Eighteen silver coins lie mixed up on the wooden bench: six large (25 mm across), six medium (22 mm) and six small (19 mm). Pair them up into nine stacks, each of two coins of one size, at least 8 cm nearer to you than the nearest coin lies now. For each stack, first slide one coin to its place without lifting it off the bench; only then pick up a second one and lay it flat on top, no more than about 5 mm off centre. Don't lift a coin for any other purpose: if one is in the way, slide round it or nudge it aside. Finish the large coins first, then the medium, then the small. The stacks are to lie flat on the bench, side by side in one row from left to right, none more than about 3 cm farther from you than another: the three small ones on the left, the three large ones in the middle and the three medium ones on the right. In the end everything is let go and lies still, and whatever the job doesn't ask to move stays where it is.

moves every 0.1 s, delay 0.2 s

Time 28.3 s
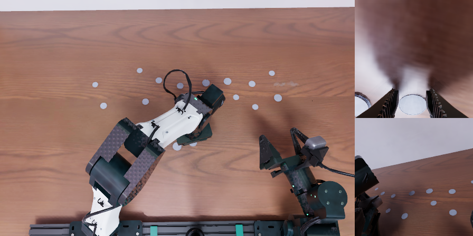C571 R549683304467507594589534529096 L496730313498600502597501522021

L501502485496513500500
L500503487497508499500
L500503488497505499512
L500503488496504500512
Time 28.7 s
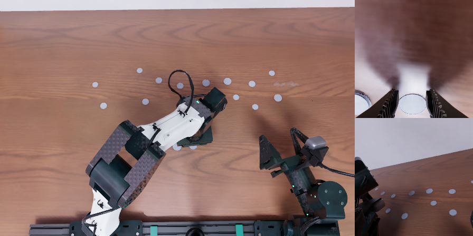C571 R549683304467507594589534529096 L497730311498600502599501510021

L501503489496503500507
L501503490497503499500
L501503491497502499500
L500503491497502500500
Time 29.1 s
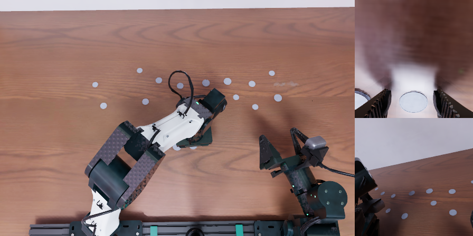C571 R549683304467507594589534529096 L497730310498600501600501509033

L500503491497502500500
L500503491497502500500
L500503491497502500500
L500503491497502500500
L500500500500500500500
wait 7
R502493504498500499500 L507483507504500496500
R503486509496500497500 L513466516509500492500
R507488521487500494491 L502459517507501493500
R511493530480500491491 L490453517506502495500
R514504538473500488488 L467454523505503497500
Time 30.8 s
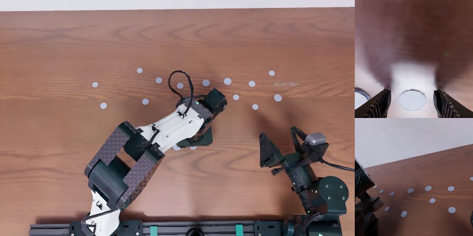C571 R550682307468515593590535526092 L497727310501600503600499508033

R515509540471499487492 L447457532506504497500
R516512541472499486489 L431459536506506498506
R519514542473500485492 L422462532505509499506
R521518543473500485489 L419474527502511501500
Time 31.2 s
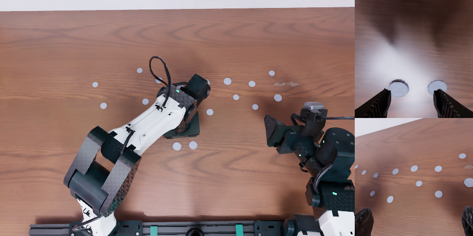C571 R553687319469553579593533514077 L482716318502600504600498508036

R521521543472500484492 L418483525500513501500
R520525543472500484489 L429493522500513501500
R521527544472500484492 L439498522500512500500
R519533543471499484489 L460504517500511500500
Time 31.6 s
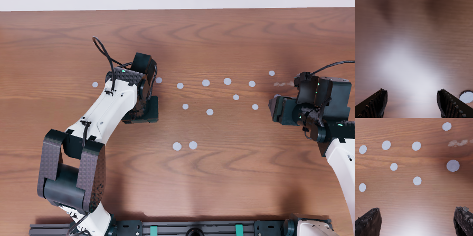C571 R559697332479583551597524502062 L454712324500600501600500503038

R519537543471499485492 L472508511499509500500
R517535538475499486492 L486507505500506500500
R516533533479499487495 L492508502500503500500
R512522524486499490500 L494508502
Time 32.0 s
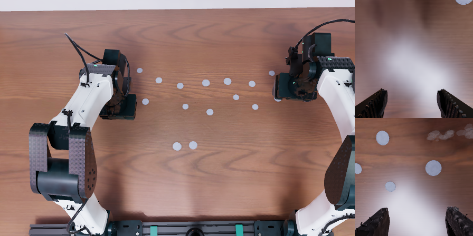C571 R564710345490598516599510496050 L444716326500600497600500495038

R508516518491498492500 L494509500
R505513507495498495500 L495506502
R502515501497498497500 L495504502
R500517496496499498500 L495502503
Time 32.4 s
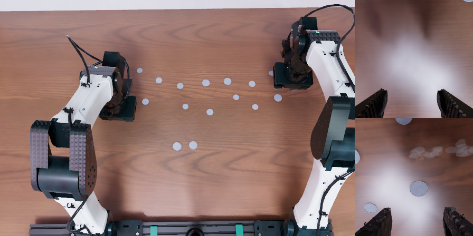C571 R567716351498600503600502495048 L444718325500600497600500493038

R500519492495499498500 L495501502
R500520492495499499500 L495501502
R499518493496499499500 L495501502
R499515494496499499500 L495501502
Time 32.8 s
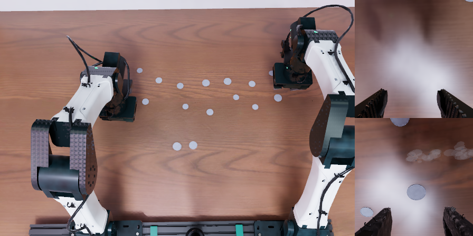C571 R567718350499600501600502495048 L444719325500600497600500493038

R499513494496499499500 L495500503
R499512495496499499500 L495500503
R499512495496499499500 L495500502
R499512495497499499500 L496500502
R499511495497499499500 L496500502
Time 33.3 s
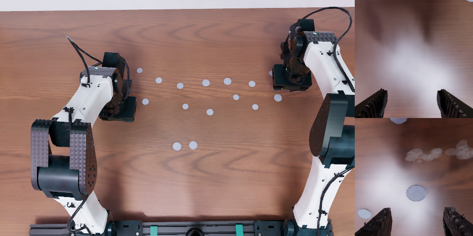C571 R567719350499600501600502495048 L443719326500600497600500493038

R499511495497499499500 L496500502
R499510495497499499500 L496500502
R499510495497499499500 L496500502
R499510495497499499500 L497500502
R499510495497499499500 L498500501
R499510495497499499500
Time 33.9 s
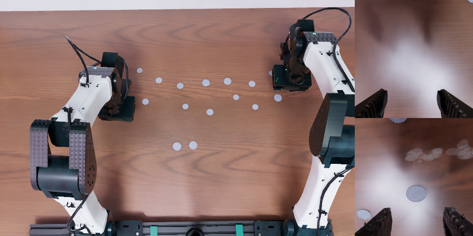C571 R567719350499600501600502495048 L443719326500600497600500494038

R499509496497499499500
R499507497
R500504499
hold
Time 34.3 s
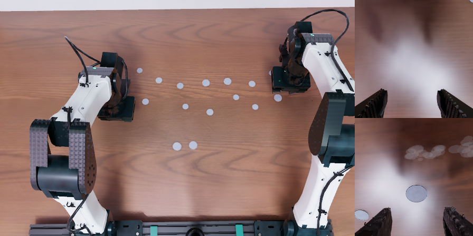C571 R567721349499600499600501496048 L442719326500600497600500494038

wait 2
R501500497
R502499495
R502504494
R502507496
R503508498
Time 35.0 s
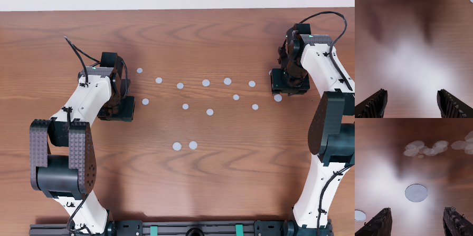C571 R567723348499600497600500496048 L442719326500600497600500494038

R503508499
R503508500
R502510499
R502509499
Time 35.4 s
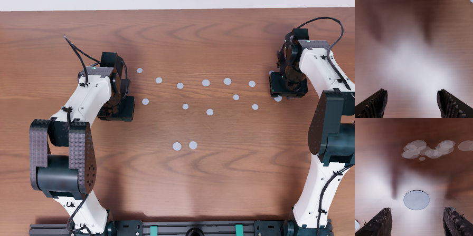C571 R567727347499600498600500496048 L442719326500600497600500494038

R503510498
R503510498
R503510498
R502507498
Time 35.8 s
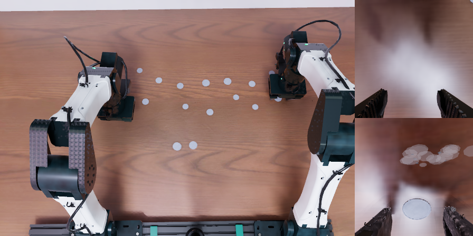C571 R567729347499600499600500497047 L442719326500600497600500494038

R502507498
R503507498
R503507498
R502507498
R502507498
R503507498
R502507498
R502507498499500500467
R502507498499500500467
R502507495498500500485
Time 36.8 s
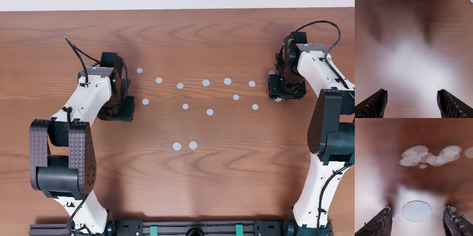C571 R567729348500600499600500497039 L442719326500600497600500494038

R502507495498500500491
R502507495498500500491
R502507495498500500491
R502484506505500500490
R501461516511500500490
R493456507508498500490
R485452498506495500490
R466455485505489500490
